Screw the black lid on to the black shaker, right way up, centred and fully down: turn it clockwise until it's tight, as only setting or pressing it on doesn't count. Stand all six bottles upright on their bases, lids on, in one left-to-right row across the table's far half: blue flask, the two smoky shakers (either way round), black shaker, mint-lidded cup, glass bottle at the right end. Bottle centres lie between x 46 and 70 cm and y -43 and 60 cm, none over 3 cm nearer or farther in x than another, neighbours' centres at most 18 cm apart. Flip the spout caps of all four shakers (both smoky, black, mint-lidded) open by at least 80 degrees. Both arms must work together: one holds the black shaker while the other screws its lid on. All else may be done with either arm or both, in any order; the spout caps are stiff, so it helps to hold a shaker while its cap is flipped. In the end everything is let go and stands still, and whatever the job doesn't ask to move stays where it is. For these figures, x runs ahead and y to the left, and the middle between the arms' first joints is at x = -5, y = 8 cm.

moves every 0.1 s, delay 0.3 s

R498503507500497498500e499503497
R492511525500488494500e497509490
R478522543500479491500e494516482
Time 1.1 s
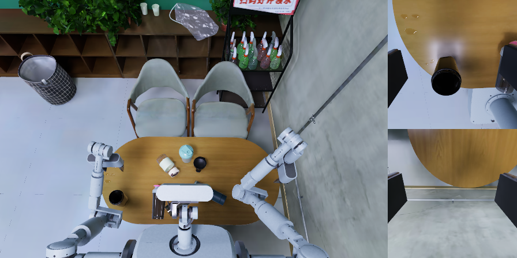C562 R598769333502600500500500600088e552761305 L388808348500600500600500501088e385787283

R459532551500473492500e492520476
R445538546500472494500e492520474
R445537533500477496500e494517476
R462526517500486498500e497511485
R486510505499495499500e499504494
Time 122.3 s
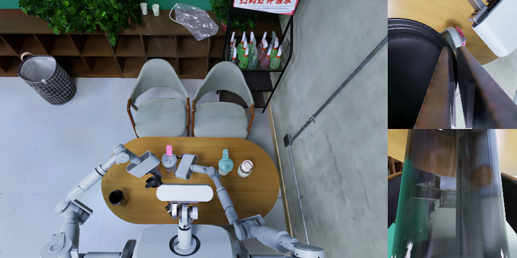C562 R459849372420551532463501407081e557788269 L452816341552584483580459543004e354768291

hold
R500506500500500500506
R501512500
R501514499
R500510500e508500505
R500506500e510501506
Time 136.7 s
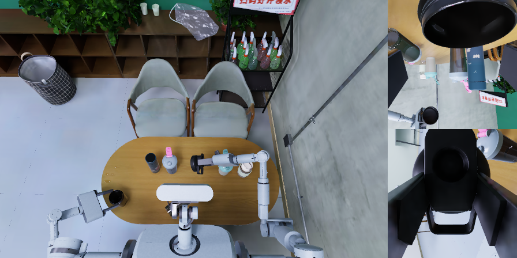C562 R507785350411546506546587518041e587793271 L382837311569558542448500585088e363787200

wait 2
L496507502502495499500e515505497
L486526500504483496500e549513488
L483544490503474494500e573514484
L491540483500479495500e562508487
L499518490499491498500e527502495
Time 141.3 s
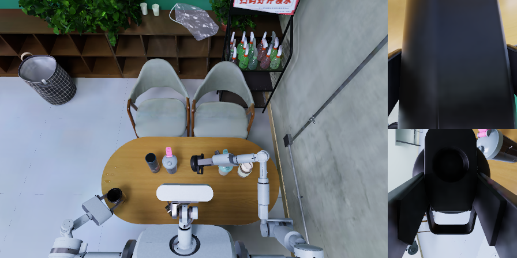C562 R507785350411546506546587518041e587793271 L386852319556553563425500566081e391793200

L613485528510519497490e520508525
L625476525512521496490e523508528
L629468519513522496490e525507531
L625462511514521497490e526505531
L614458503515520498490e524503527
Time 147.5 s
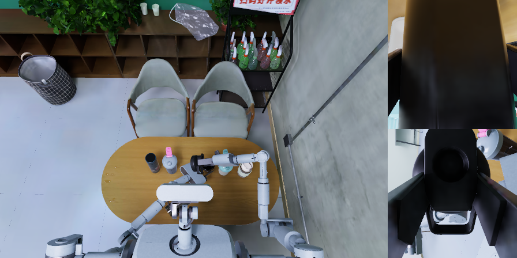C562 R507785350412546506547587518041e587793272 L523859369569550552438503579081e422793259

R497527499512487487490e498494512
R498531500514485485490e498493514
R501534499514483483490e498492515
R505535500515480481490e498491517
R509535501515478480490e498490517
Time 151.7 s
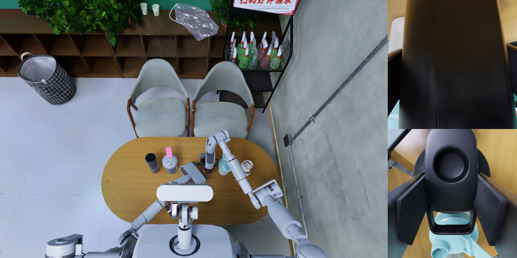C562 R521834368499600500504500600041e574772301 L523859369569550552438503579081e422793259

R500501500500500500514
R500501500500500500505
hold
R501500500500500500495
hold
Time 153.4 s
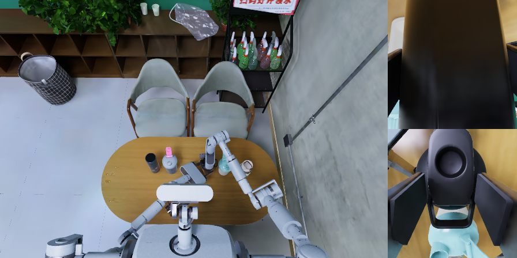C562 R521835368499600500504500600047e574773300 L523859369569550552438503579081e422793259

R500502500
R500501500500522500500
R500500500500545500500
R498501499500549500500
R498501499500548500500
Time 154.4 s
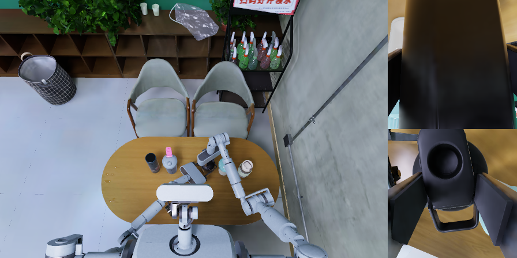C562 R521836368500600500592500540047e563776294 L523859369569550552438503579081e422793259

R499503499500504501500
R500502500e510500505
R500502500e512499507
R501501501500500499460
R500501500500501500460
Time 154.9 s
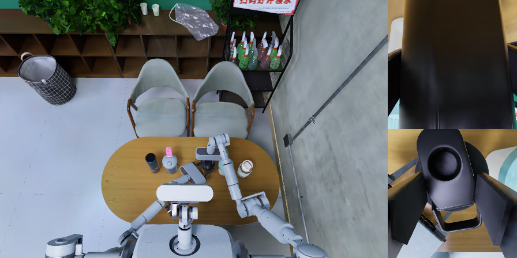C562 R521837369499600501600501499047e559776292 L523860369569551552438503579081e422793259

R500500500500501500460
R501500500500500500460
R500501500500500500460
R500501500500518500490
R500500500500536500490
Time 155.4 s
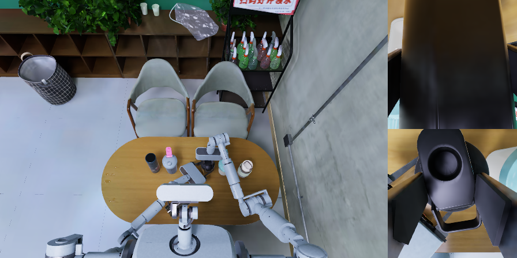C562 R521837369500600501600501499045e561776292 L523860369569551552438503579081e422793259

R499500499499540500490
R499501499499550500490e492499497
R500501500500568500490e490499496
R500501500500585500490
R500501500500603500490
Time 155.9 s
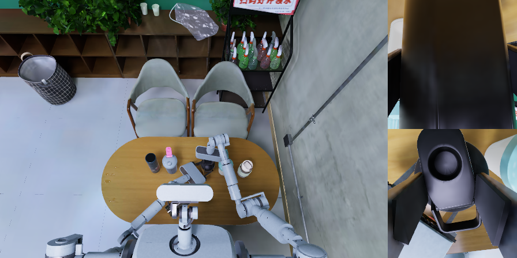C562 R521837369500600501598500482045e558776291 L523860369569551552439502579081e422793259

R500501500500621500490
R500501500500621500490
R500501500500621500490e478498490
R500501500500621500490e478498490
R500501500500621500490e478498490
R500501500500599500508e470496487
R500501500500577500500e484498493
R500501500500555500500e497500499
R500501499499521500508e512500506
R500501499500498500500
R500501499500474500500
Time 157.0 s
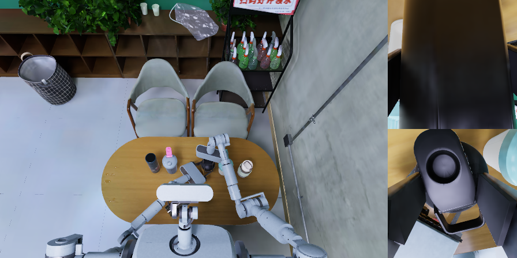C562 R521837369500600501596500471050e559776292 L523860369569551552439501579081e422793259

R501501501500476500508e527497515
R502500501500496499500e518497511
R504500501
hold
hold
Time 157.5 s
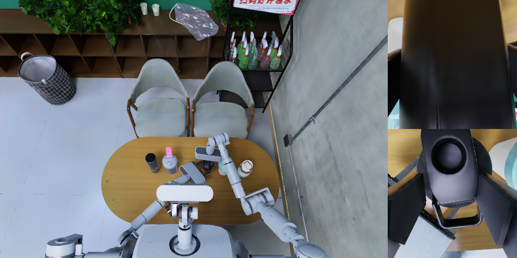C562 R520837368499600500599501488049e564775295 L522859370569550552438503578081e421793259

R501500507500497500500
R501499513500494500500
R501499514500493500500
R502499515500493500500
R501498514500494500500
R500498508500497500495
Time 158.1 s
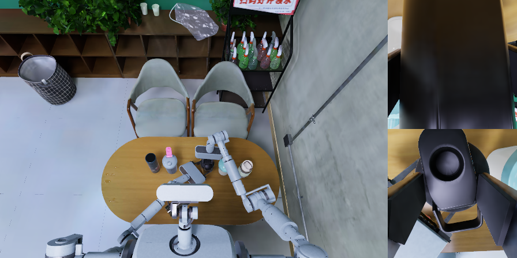C562 R520837371500600500600500494049e565773298 L522859370568550553438503578081e421793259

R500499501500500500495e504497504
R500500500500500500495e505499502
R501500501500500500495
R500500500500500500495
R500500500500500500495
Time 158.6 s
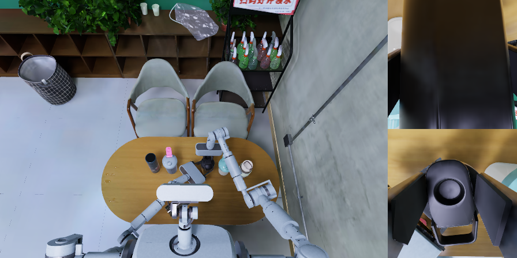C562 R521837376499600500600501501044e566770301 L522859370569550553438502579081e421793259

R500500500500500500495
R501495498503500500508
R500489496506500500500
R500488495506500500500
R500490493506500500500
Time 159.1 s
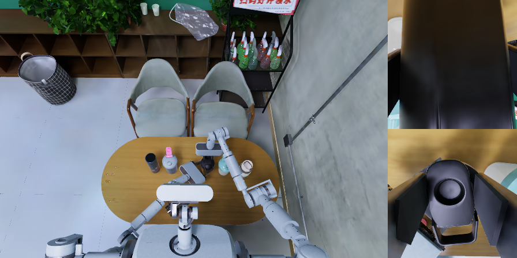C562 R521836376499600501600501501043e567770301 L522859371569550553438502579081e421793259

R500490491506500500500
R500491490506500500500
R500493490506500500500
R500495488505500500500e513511489
R500496487505500500500e513511488
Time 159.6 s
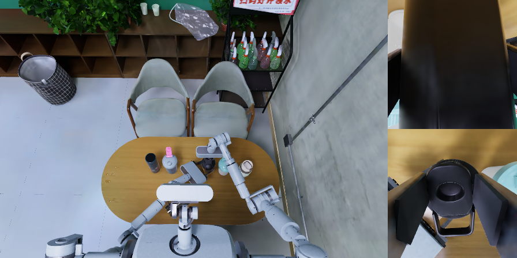C562 R521829372500599514600500501042e571777294 L524858370569549553438502579081e422793259

R501497487506500500500
R500500486506500500500
R500501486506500500500
R500502487506500500500
R501504487505500500500
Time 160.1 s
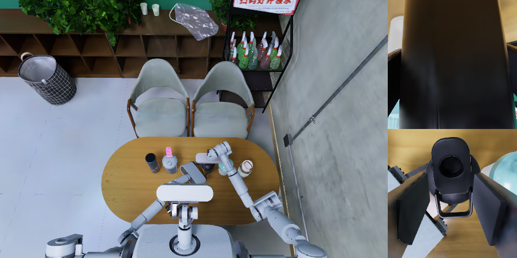C562 R521827365500597525600500501042e577783287 L523859370569550552439503579081e422793259

R500505488505500500500
R500504492504500500500
R500502496501500500514
R500500499500500500510
hold
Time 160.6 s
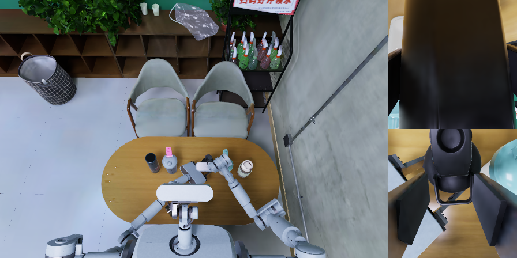C562 R521828359500594534600500501041e580788279 L523859370569550552439503579081e422793259

hold
hold
R500494500500500500536
R500488500500500500536
R500487500500500500519
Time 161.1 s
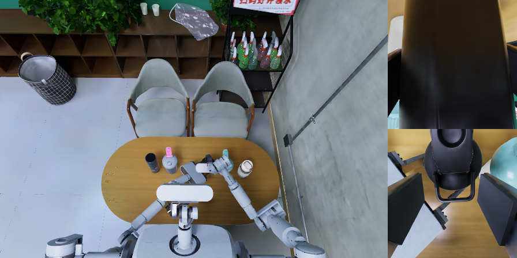C562 R521828359500594534600500501052e581789279 L523859370569550552439503579081e422793259

R500486500
R500486500
R499486501
R499486501
R499492501
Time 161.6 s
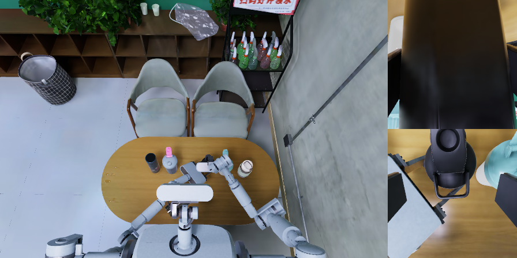C562 R522822359500594534600500500088e581788280 L523859370569550552439503579081e422793259

R500498500
hold
hold
hold
hold
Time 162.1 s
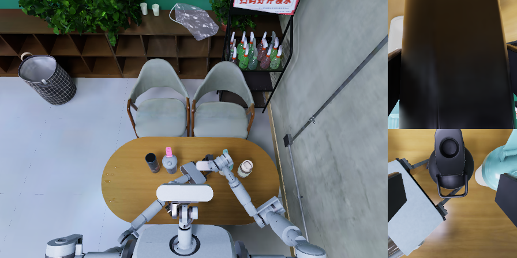C562 R522819359500594535600500500088e580786283 L523859370569550552439503579081e422793259

R499500506500499500495
R500501512500498500495
R501501514500498500495
R501502514500498500495
R500502514500498500495
R501502513500498500495
R501501513500499500495
R500506510500499500495
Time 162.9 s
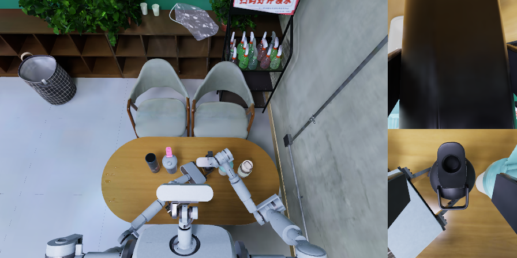C562 R521819366498594534600500504079e580785285 L523859370569550552439503579081e422793259

R500510507500499500495
R500512505499500500495
R500512506500500500495
R500512506500500500495
R500512506500500500495
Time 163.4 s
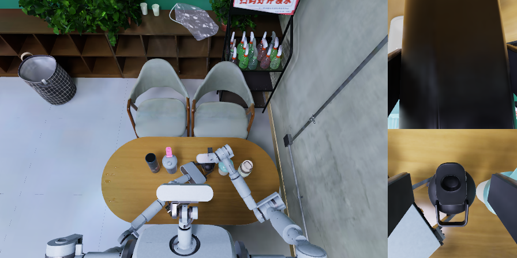C562 R521823371498594534600500506071e580784287 L523859370569550552439503579081e422793259

R500511505500500500495
R500507503500500500495
R500504501500500500495
R500502500499500500495
R500501500499500500495
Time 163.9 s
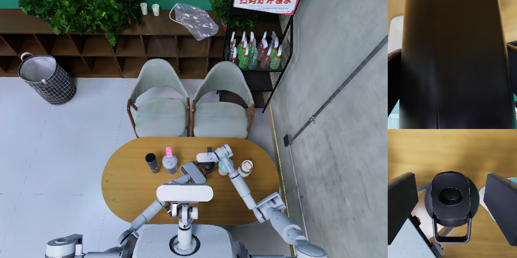C562 R521828374497594535600501506063e580784287 L523859370569550552439503579081e422793259

R500500500500500500495
R500500500500500500495
R500500500500500500495
R500500500500500500495
R500500500500500500495
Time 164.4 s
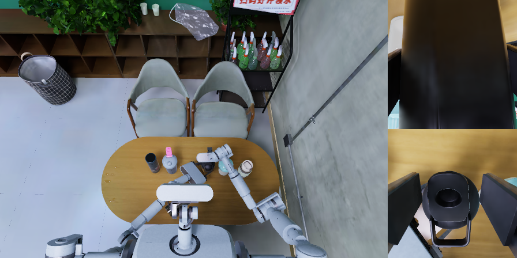C562 R521829374498594534600500506055e580784287 L523859370569550552439503579081e422793259

R500500500500500500495
R501500500500500500495
R500500500500500500495
R500500500500500500495
R500500500500500500495
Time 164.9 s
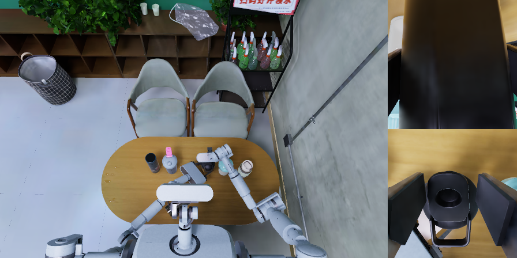C562 R521829374498594534600500506047e580784287 L523859370569550552439503579081e422793259

R500500500500500500495
R500500500500500500495
R500500500500500500495
R500500500500500500495
R500500500500500500495
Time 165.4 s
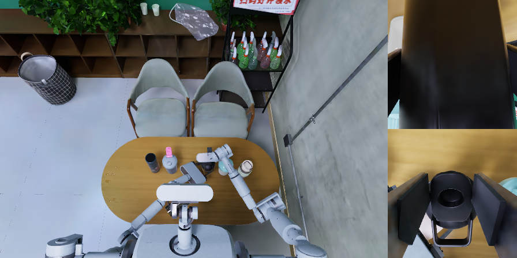C562 R521829374497594534600501506040e580784287 L523859370569550552439503579081e422793259

R500500500500500500508
R500497495
R501493490
R500493491
R500496490
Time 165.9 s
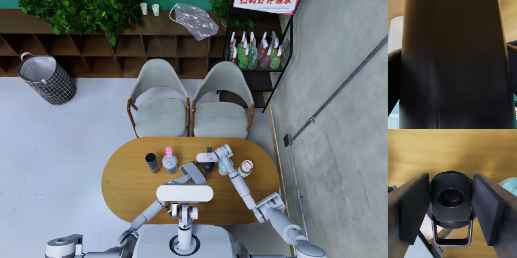C562 R521828374497594534600501507040e580784287 L523859370569550552439503579081e422793259

R501496488
R501497490
R500499489
R501501487
R501501489
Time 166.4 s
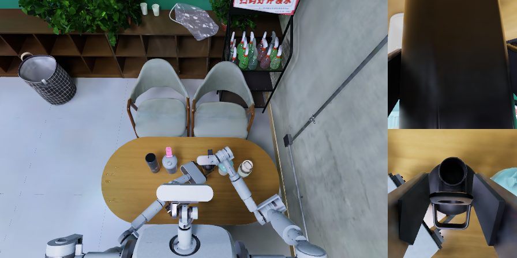C562 R522825369497594534600501507040e581786284 L524858370569550552439502579081e422793259

R501502489
R500504488
R500505489
R501503494500500500514
R500500498500500500511
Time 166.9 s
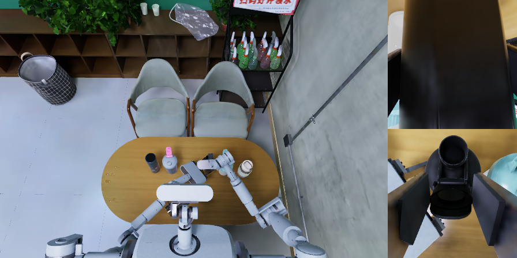C562 R522826362497594535600501506040e582787281 L524858370569550552439502579081e422793259

hold
hold
hold
hold
R500494500500500500537
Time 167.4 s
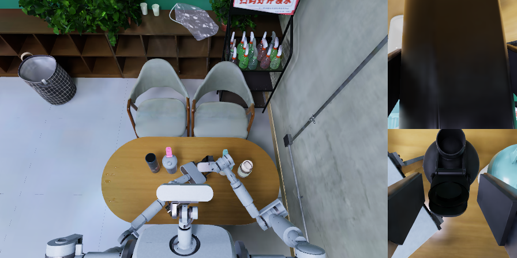C562 R522827361497594534600501506052e583788280 L523859370569550552438503579081e422793259

R500488500500500500537
R500487500500500500519e494499502
R500486501e494499502
R499486501
R499486501
R499486500
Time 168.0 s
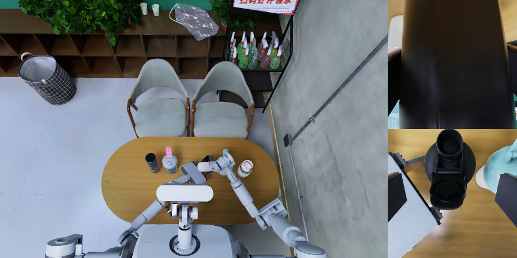C562 R523822360498594534600500506088e582788281 L523859370569550552438503579081e422793259

R500492500
R500498501
hold
hold
hold
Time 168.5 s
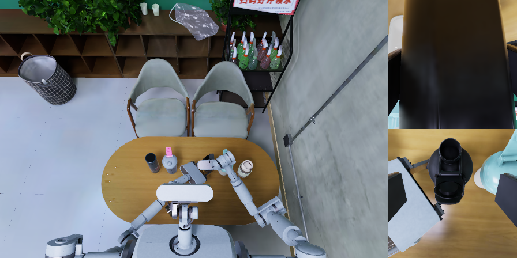C562 R523817360498594534600500506088e581787283 L523859370569550552438503579081e422793259

L500500500500500500514
L500500500500500500508
hold
hold
hold
hold
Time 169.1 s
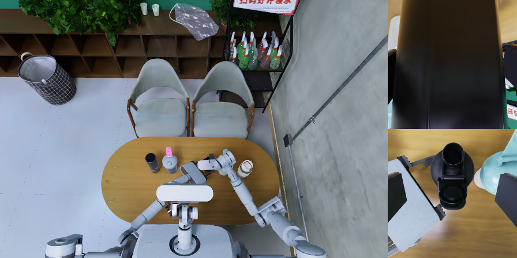C562 R523817360498594534600500506088e581787283 L523859370569550552438503579090e422793259

hold
L496500496
L491500492
L489501491
L488501491
L490501493
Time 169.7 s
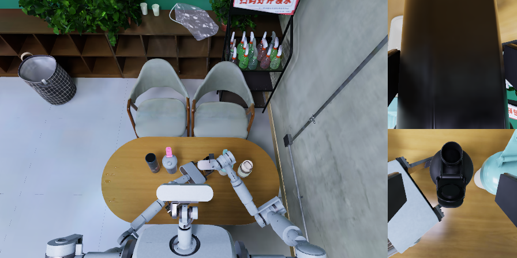C562 R523817360498594534600500506088e581787283 L521859368569550552438503579089e420794257

L492496494
L493490495
L494489495
L494489495
L495492496
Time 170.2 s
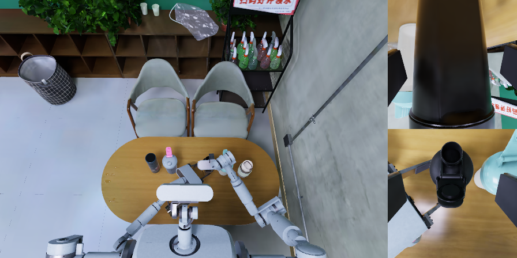C562 R523817360498594534600500506088e581787283 L516857365569550552439503579089e416796252

L495492496
L493490495
L493489495
L493489495
L495492496
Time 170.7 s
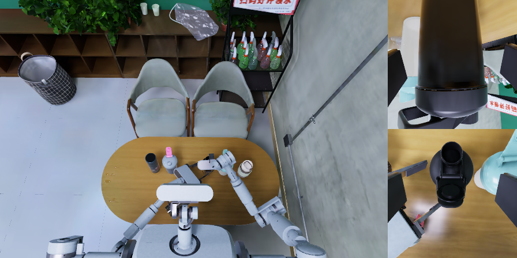C562 R523817360498594534600500506088e581787283 L513851362569550552439503579089e415797247

L498497498
hold
hold
hold
L496499498503503503500e495501499
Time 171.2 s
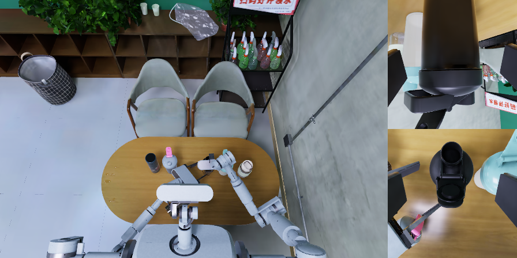C562 R523817360498594534600500506088e581787283 L511848361569550552438503579089e412798244

L487495491511509511500e485502494
L477491483520516520500e474504487
L472488475524520524500e467503483
L472487472523521524500e466502482
L477489474519518521500e471500485
L486492483512511512500e481500490
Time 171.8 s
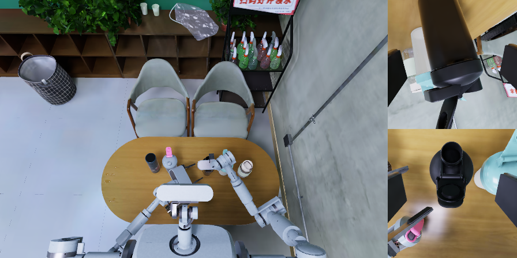C562 R523817360498594534600500506088e581787283 L502844354567554551461466586089e405799240

L495498493505504504500e493500496
hold
hold
hold
hold
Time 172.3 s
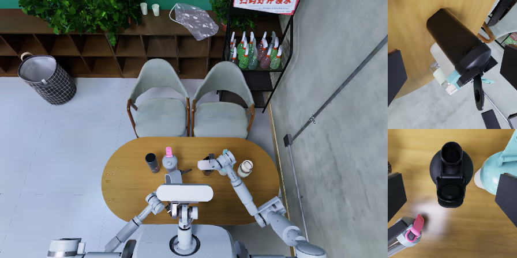C562 R523817360498594534600500506088e581787283 L496841347564558551486444582089e394799237

L502498499501503502500e496500506
L504494497503510505500e485499520
L505489493507519509500e471496537
L501490487510527513500e460490549
L492496479510531517500e454484556
L480504474508532519500e453476557
L469509472506532519500e455471553
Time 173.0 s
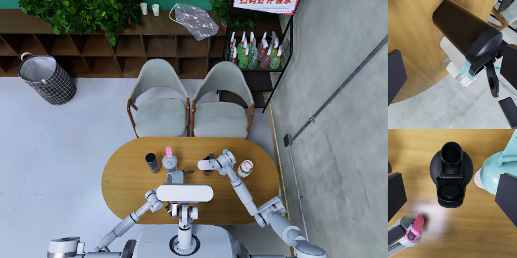C562 R523817360498594534600500506088e581787283 L498839342569563537517437576089e384796249

L462511473504528517500e459470543
L463509479503521513500e468474531
L475506489501512508500e480483517
L490502497500504503500e493493507
hold
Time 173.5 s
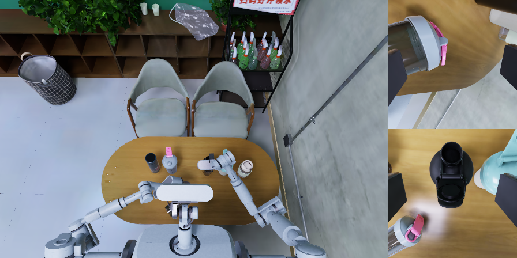C562 R523817360498594534600500506088e581787283 L482843326558581508570445545089e364785272

hold
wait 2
L504500498501502500500e502500503
L514502491503510502500e510497514
L525504483504520505500e521493529
L531505478506528507500e530487542
